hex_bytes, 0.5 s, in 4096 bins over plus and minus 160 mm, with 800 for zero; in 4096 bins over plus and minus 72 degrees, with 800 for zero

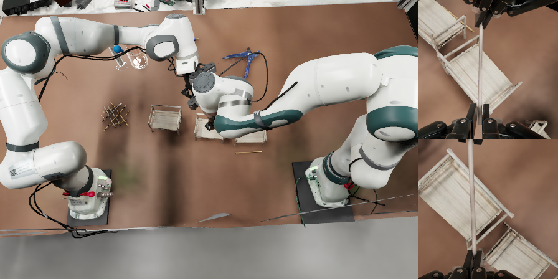R 51 969 417, 19 98 5, 73 -18 66, 4. L -39 968 520, 21 85 -48, -74 -19 -65, 10. Camera 1145, 0 94 34, 100 0 0

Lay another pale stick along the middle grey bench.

65770B81F79586C5E8FFF970B3D9A894985F631FF6
